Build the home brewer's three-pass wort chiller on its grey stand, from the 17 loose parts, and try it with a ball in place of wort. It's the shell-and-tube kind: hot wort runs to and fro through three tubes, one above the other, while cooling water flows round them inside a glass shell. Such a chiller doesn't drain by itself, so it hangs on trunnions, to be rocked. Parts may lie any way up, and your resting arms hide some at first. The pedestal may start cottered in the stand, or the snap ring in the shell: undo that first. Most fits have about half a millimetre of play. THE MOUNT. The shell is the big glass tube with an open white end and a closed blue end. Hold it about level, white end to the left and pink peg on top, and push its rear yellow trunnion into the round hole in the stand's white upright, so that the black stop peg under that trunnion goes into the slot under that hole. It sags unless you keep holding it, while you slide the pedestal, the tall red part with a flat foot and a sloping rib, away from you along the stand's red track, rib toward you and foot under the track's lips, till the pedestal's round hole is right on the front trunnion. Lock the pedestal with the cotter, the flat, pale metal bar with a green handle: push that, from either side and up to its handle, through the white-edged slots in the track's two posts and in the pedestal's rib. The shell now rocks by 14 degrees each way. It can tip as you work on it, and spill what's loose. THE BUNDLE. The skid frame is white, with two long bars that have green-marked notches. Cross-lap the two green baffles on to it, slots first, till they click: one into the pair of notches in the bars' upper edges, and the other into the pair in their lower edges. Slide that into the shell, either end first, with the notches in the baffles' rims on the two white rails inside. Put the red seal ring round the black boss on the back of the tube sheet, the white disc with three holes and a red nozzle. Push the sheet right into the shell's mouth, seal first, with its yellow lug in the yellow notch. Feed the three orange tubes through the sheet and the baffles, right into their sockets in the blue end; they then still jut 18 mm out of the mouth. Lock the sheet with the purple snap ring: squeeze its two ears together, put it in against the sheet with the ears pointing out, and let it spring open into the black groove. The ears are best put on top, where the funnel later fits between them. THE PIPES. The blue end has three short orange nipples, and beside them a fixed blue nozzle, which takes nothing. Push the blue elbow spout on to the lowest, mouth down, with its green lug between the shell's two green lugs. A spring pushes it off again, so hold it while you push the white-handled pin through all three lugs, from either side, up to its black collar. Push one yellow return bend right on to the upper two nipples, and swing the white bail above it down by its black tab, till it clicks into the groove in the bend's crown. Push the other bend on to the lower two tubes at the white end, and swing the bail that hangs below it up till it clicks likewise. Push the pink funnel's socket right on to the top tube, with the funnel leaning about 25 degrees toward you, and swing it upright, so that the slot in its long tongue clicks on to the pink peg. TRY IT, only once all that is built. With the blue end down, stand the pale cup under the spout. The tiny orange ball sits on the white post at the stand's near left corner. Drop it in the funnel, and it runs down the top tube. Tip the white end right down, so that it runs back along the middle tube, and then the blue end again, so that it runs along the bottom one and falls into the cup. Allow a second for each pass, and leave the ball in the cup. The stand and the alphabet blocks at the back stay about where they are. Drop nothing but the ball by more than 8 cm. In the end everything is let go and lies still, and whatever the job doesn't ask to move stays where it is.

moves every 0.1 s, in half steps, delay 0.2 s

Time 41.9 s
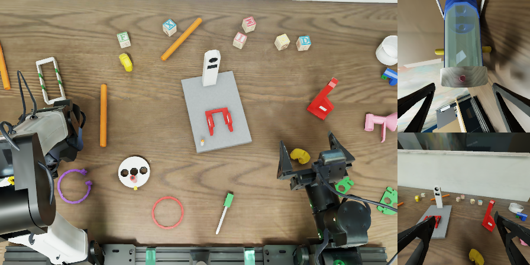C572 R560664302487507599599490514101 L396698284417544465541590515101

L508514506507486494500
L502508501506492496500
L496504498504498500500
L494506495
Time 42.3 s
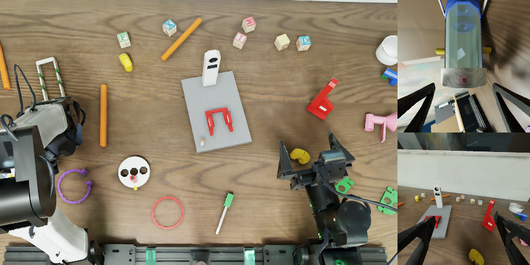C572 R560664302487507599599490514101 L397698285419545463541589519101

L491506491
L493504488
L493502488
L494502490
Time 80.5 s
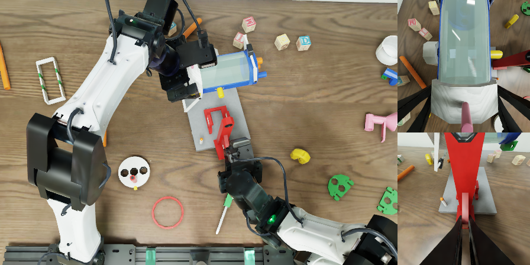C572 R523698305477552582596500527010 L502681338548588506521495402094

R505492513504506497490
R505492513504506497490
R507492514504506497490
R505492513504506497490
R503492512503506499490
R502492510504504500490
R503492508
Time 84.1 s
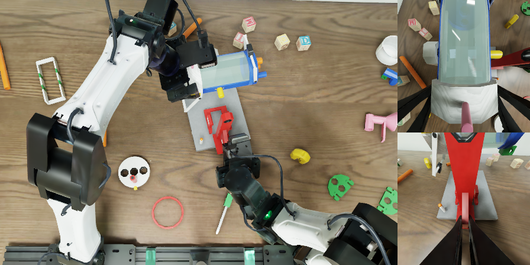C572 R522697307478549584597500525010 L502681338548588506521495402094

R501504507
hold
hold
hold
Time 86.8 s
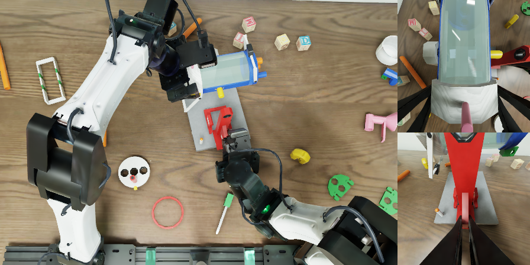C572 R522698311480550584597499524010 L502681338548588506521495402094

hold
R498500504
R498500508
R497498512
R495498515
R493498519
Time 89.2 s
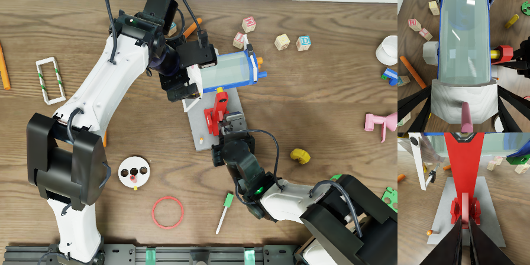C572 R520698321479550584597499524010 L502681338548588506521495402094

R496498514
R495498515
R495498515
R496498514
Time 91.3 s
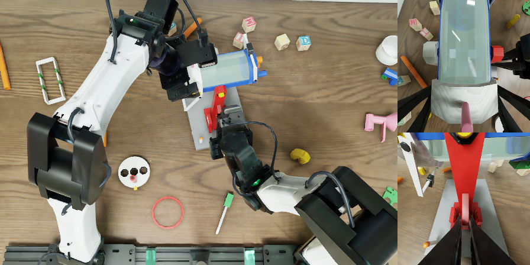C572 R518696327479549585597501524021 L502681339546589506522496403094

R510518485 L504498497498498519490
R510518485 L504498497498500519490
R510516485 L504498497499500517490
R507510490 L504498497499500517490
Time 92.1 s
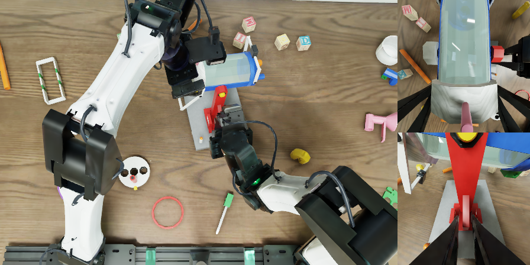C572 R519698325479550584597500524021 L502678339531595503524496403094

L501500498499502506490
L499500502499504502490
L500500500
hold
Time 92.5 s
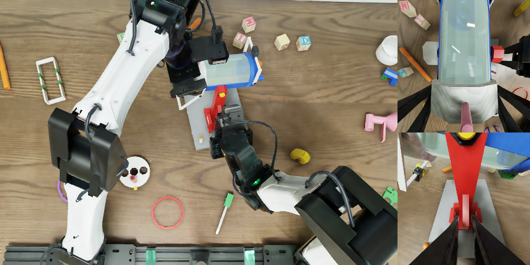C572 R519698325479550584597500524021 L502678338528596502524496403094

hold
hold
L500500500500504500514
L500500500500504500507
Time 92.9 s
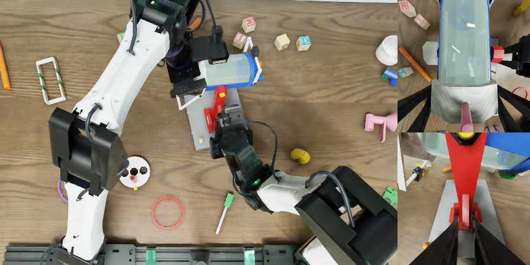C572 R519698325479550584597500524021 L502678339528596502524495403094

L500500500500504500506
L501506494
L501506494
L501506494
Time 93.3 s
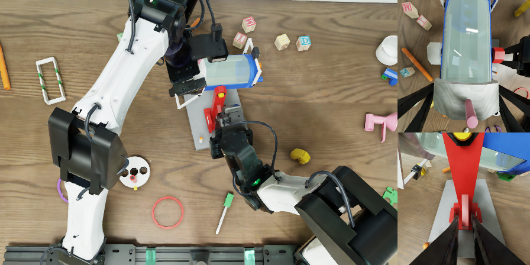C572 R519698325479550584597500524021 L502677339528596503524496403100

L501506494
L501506494
L501504494
L501504494
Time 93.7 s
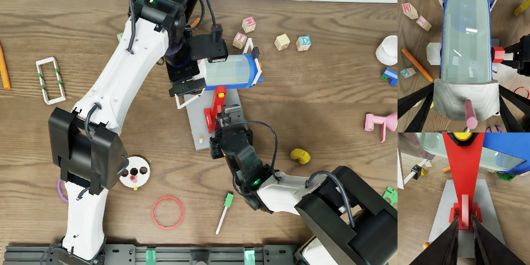C572 R519698325479550584597500524021 L502677339528596503522497403100

L501504494
L503504495
L502504496
L502504496
L502502496
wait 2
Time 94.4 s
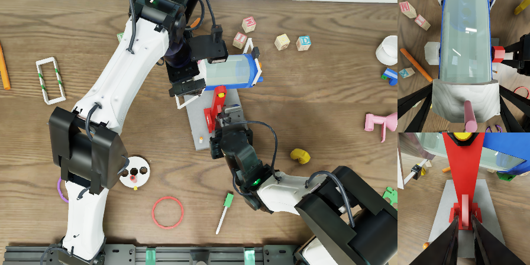C572 R519698325479550584597500524021 L501678339528596502522496403100

L497498501
L493496501
L494492504
L496488505
L497484507
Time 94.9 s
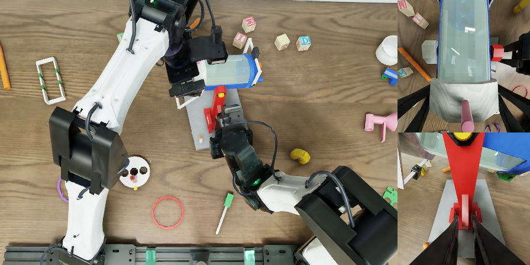C572 R519698325479550584597500524021 L501678338527596501522494403100

L495480511
L497478512505498498500
L497476512505498498500
L496478509
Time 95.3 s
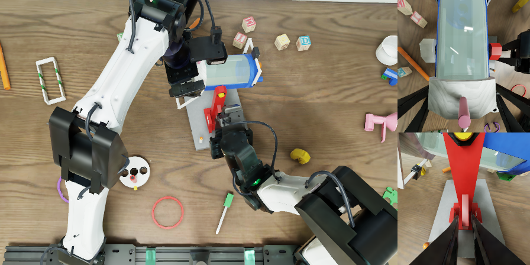C572 R519698325479550584597500524021 L500677338527596500522494403100

L495478511
L495478511
L495476511506500496500
L495478511505500498500
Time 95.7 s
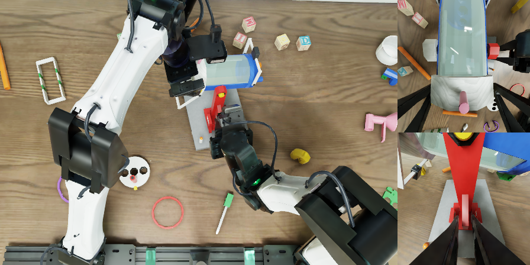C572 R519698325479550584597500524021 L500675338527596500522494403100

L493478510
L495476511506500496500
L495478511506500496500
L496476509
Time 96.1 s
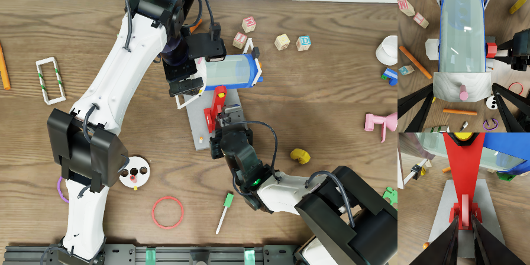C572 R519698325479550584597500524021 L500674338526596500522494403100

L496474509505498498500
L497478512505498498500
L498484510
L498490510
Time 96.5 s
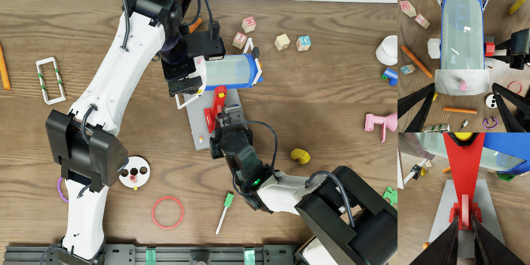C572 R519698325479550584597500524021 L499672337527596500522494403100

L498490510
L498490510
L496490509
L497494505
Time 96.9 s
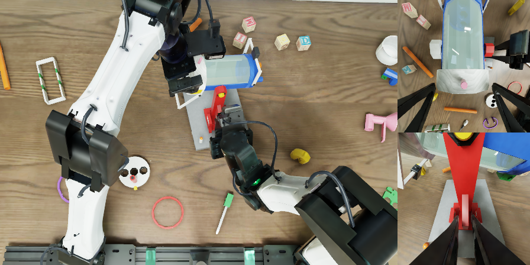C572 R519698325479550584597500524021 L499671338527596501522495403100

L498498504
hold
hold
R505490480501502503500
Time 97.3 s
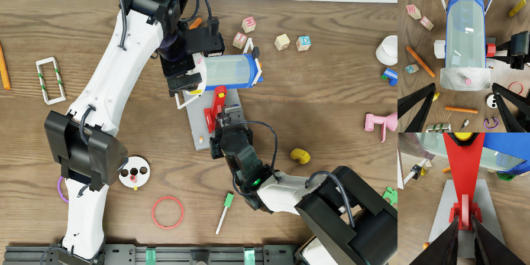C572 R519698325479550584597500524021 L499671339527596502523496403100

R512482461501506503500
R513476459503506504500
R507470468504504506500
R505474467501504507500
R502474459498504508500
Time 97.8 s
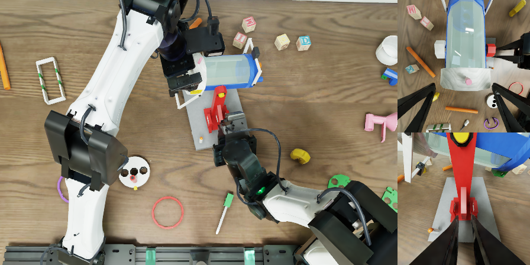C572 R521695318481551584597498523021 L499671339527596502523496403100

R470460455485508522500
R442450455475512535500
R419450437454516545500
R411458418439520549500
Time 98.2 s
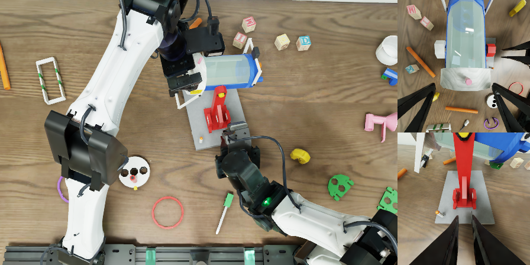C572 R521695309482561577597500523021 L499671339527596502523496403100

R433488384421532540500
R452508364409542528500
R480496351408558516500
R496480345412566504500
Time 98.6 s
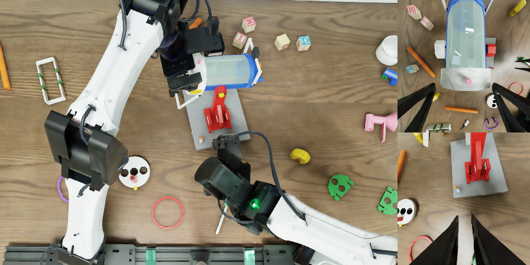C572 R516695292487586549599510508021 L499671339527596502523496403100

R505474369429566500500
R505480396444560496500
R495508440466544502500
R484530473482528505500
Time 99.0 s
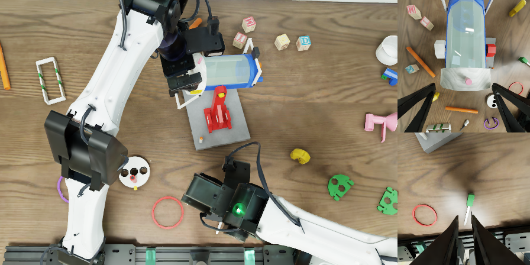C572 R522693271505599511597497477021 L499671339527596502523496403100

R484528488491516505500
R497522488491508500500
R496510489493506501500
R494508493
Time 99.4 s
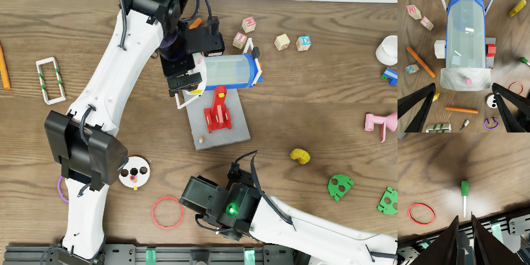C572 R522696269505600505594497467021 L499671339527596502523496403100

R494506495
R495506496
R497506496
R497504496
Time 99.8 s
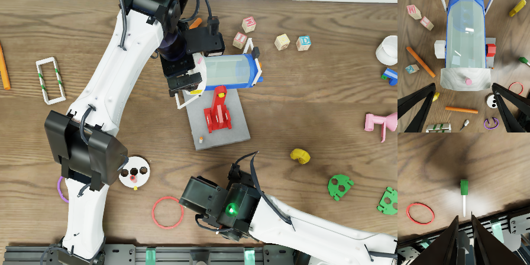C572 R521696268504600503594497466021 L499671339527596502523496403100

hold
hold
hold
hold
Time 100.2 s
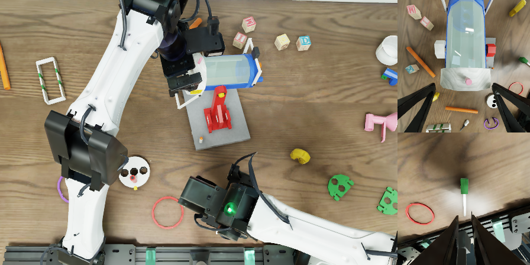C572 R521697268504600502594497465021 L499671339527596502523496403100

R504512506491498505505
R506524512480496510505
R507538512467494518500
R505546504458490522500
R497540488467488518500
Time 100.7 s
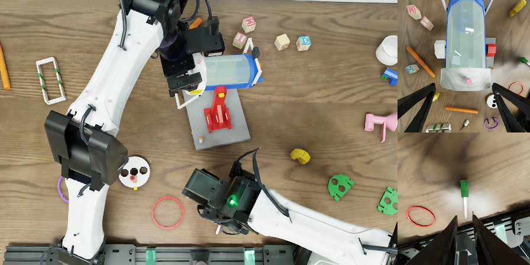C572 R522700271500600495592498462025 L499671339527596502523496403100

R488532474479488512500
R484520477491490509500
R490516484496494505500
R495514487497494501500
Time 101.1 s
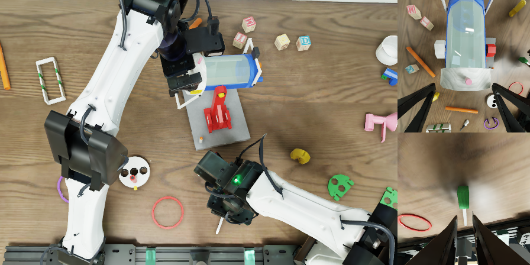C572 R522707270493598482593500463025 L499671339527596502523496403100

R496514489
R495514491
R497516492
R497510492
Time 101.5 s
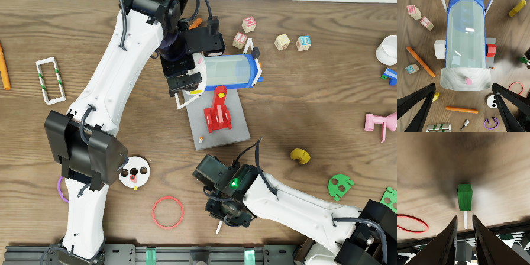C572 R521710269493598482594500465025 L499671339527596502523496403100

R498504495
R497500496
R497500496
R497498496
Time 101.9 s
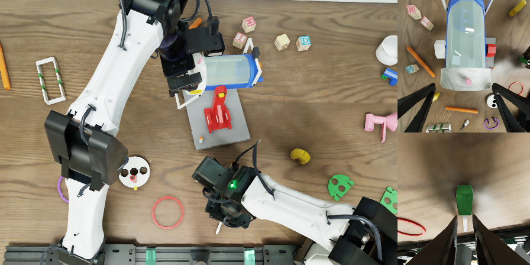C572 R521711269494598481594500465025 L499671339527596502523496403100

R497498496
R497498496
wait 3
R500500500500500500474
R499500502500500500474
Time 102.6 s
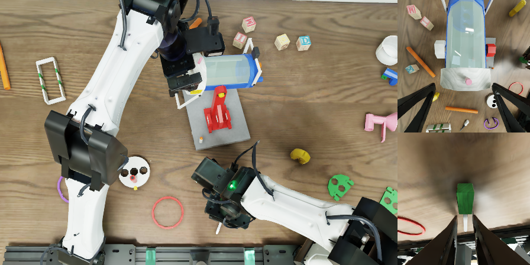C572 R521711268493598481594500466016 L499671339527596502523496403100

R499500502500500500493
R499500502500500500495
R499498502500500500495
R499498502500500500495
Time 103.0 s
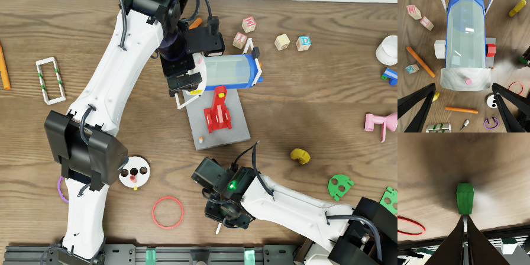C572 R521711268493598481594500466006 L499671339527596502523496403100

R499500502
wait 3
R499498502500500500522
R499498502500500500522
R497498501499500502515
R496498503
hold
hold
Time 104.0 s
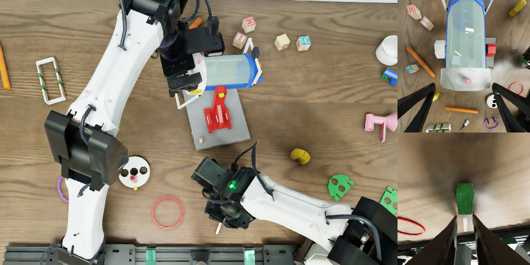C572 R521712268493598481594500466026 L499671339527596502523496403100

hold
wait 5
R498470513505500504500
R497438525506498507500
R495422529508498511500
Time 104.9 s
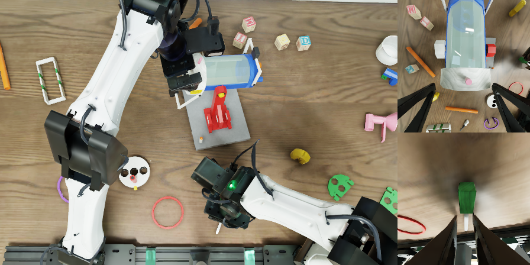C572 R521711268493598480594499466026 L499671339527596502523496403100

R494420526508496511500
R501436516506496507500
R501446512505496504500
R502478501502500501500
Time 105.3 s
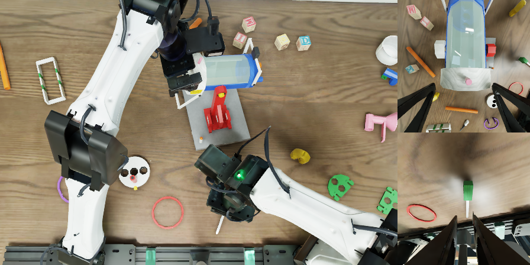C572 R521699272492598481594502466026 L499671339527596502523496403100

R502506490499502497500
R505514489
R508514488
R508514488
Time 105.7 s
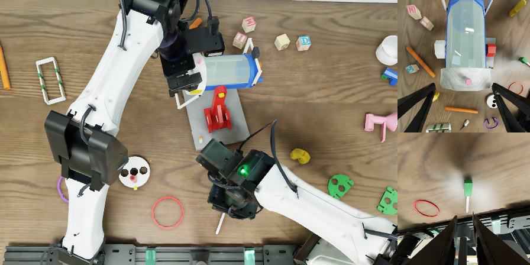C572 R521696272491598482594502467026 L499671339527596502523496403100

R508514488
R508514488
R508514488
R507510490
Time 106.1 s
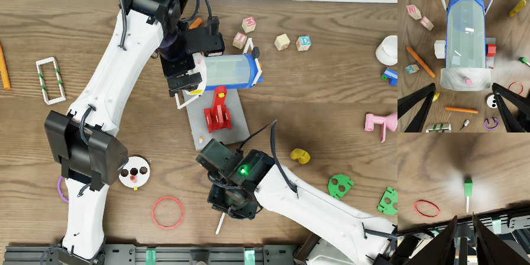C572 R521697272491598481594502466026 L499671339527596502523496403100

R504506495
hold
hold
hold
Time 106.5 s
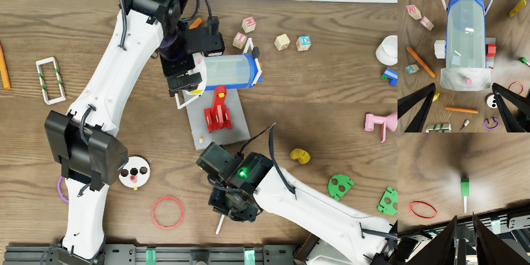C572 R522698271493598480594500465026 L499671339527596502523496403100

hold
R497508496512498494494
R495516491522498491494
R498528490535502483500
R504532495542506478500
R508528511535510483500
